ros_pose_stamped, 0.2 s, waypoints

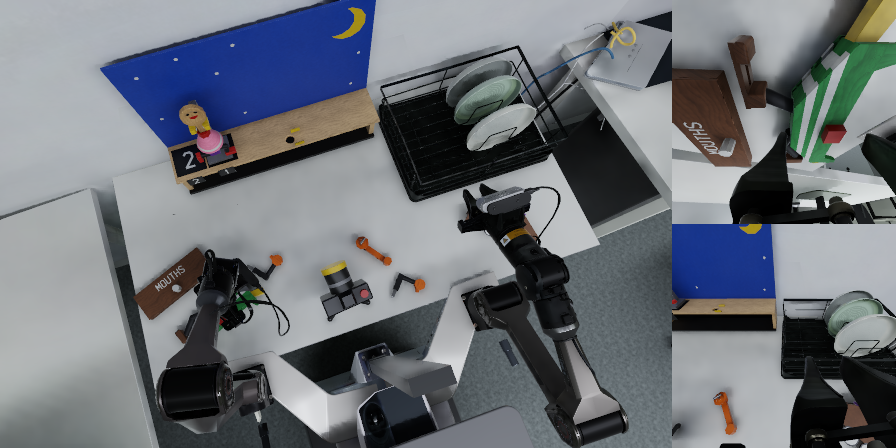R 218 -292 269, 88 0 -47, 1 -100 2, 29. L 186 316 62, -16 32 -93, -91 -40 2, 81. Camera 23 72 1080, 26 -8 -96, -32 -95 0
right_pose: {position: {x: 0.2183, y: -0.2922, z: 0.2690}, orientation: {x: 0.857, y: 0.009, z: 0.515, w: 0.003}}
right_gripper: {position: 0.0293}
left_pose: {position: {x: 0.1861, y: 0.3156, z: 0.0623}, orientation: {x: -0.822, y: 0.539, z: 0.159, w: 0.091}}
left_gripper: {position: 0.0811}

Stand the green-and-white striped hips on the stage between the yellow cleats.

right_pose: {position: {x: 0.2182, y: -0.2924, z: 0.2689}, orientation: {x: 0.857, y: 0.009, z: 0.516, w: 0.003}}
right_gripper: {position: 0.0301}
left_pose: {position: {x: 0.1875, y: 0.3221, z: 0.0412}, orientation: {x: -0.830, y: 0.531, z: 0.143, w: 0.091}}
left_gripper: {position: 0.0820}
